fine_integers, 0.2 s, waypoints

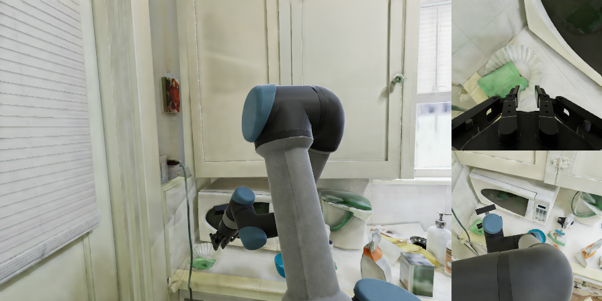R 588 19 89, 54 6 -84, -3 -100 -9, 26. Camera -157 427 554, 85 -52 -9, -52 -85 -3
58793,1871,8925,-29431,766,-8612,2634

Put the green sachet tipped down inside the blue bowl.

57817,4624,9475,-31590,-4434,-10489,2648
